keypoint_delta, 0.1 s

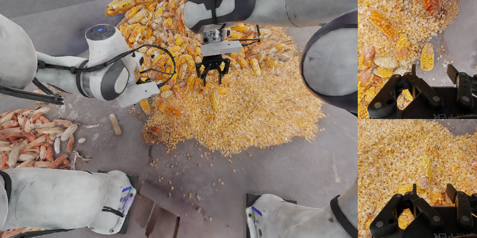R 106 602 397, 7 84 -54, -99 0 -13, 62. L -202 602 329, 0 100 1, -90 1 -44, 64. Camera 703, -6 93 36, 100 7 0

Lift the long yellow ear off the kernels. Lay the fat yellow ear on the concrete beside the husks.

R509530480505500501496500499 L502554507495499497505500495
